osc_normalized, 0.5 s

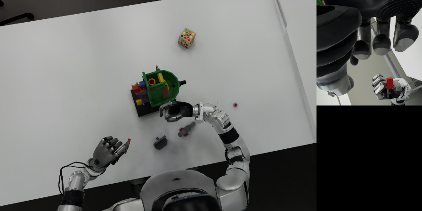R 251 -9 204, -52 66 54, -64 -72 27, 26, tips -8 -80 132, -9 -118 132, 2 -77 89, 16 -82 84, 33 -86 75. L 190 131 176, 34 -87 -36, 27 -27 92, 15, tips -4 81 132, -6 110 131, 3 80 84, 18 83 80, 32 84 73. Camera 136 38 864, 24 -4 -97, -17 -99 0

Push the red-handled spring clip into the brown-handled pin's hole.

[-0.065, 0.268, -0.055, 0.130, 0.123, 0.074, 0.46, 0.000, 0.000, 0.000, 0.000, 0.000, 0.000, 0.000, 0.000, 0.000, 0.000, 0.000, 0.000, 0.000, 0.000, 0.000, 0.052, -0.161, 0.097, -0.256, 0.051, -0.099, 1.00, 0.000, 0.000, 0.000, 0.000, 0.000, 0.000, 0.000, 0.000, 0.000, 0.000, 0.000, 0.000, 0.000, 0.000, 0.000]
